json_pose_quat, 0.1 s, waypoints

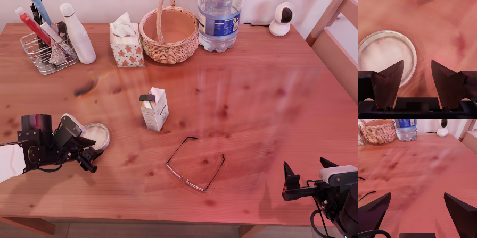R 224 -276 129, 89 12 -44, 11 -99 -5, 88. L 325 249 43, 45 -45 -77, -70 -72 1, 39. Camera -2 5 713, 53 1 -85, -2 -100 -3
{"right": {"position": [0.224, -0.276, 0.129], "rotation": [0.050, -0.848, -0.034, -0.527], "gripper": 0.088}, "left": {"position": [0.325, 0.249, 0.043], "rotation": [0.133, 0.873, -0.351, 0.310], "gripper": 0.039}}

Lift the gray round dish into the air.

{"left": {"position": [0.334, 0.245, 0.032], "rotation": [0.127, 0.876, -0.346, 0.312], "gripper": 0.038}}
